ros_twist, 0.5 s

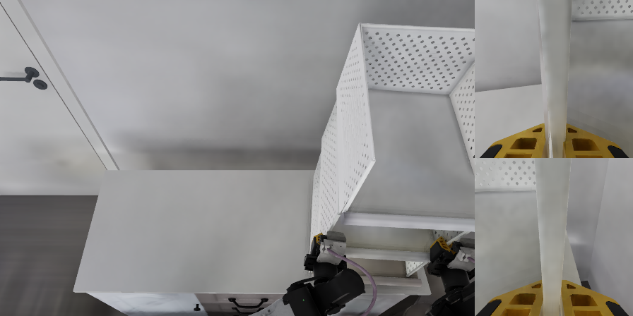R 347 -519 303, 98 -14 -17, -15 -99 -2, 6. L 351 -204 312, 96 -13 -23, -14 -99 -3, 6. Camera 18 -5 1155, 58 3 -82, 2 -100 -3

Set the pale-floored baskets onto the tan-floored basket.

right_twist: {linear: {x: -0.006, y: -0.005, z: -0.003}, angular: {x: -0.01, y: 0.00, z: 0.01}}
right_gripper: {position: 0.000}
left_twist: {linear: {x: -0.006, y: -0.004, z: -0.010}, angular: {x: -0.02, y: 0.02, z: 0.01}}
left_gripper: {position: 0.000}
